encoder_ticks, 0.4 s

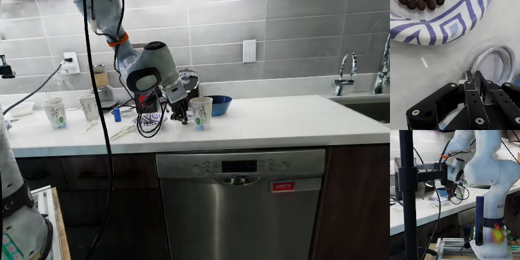R joints 17 22 7 -130 37 179 45, 597 225 17, 40 25 -88, 75 47 47, 10. Camera 132 -555 314, 52 78 -35, 82 -57 -7
2243,2295,2129,572,2466,4081,2563,10

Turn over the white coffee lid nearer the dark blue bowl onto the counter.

2264,2235,2111,525,2463,4063,2579,0
